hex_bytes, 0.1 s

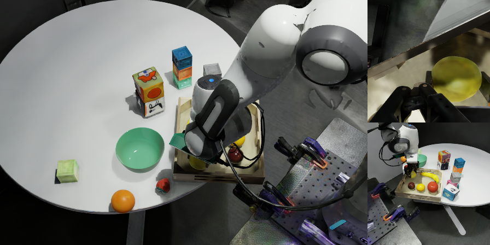R 49 1072 584, -6 99 -11, -87 1 49, 61. Camera 1110, 0 83 56, 100 0 0

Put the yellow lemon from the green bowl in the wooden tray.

7FF7FC802800800800C07
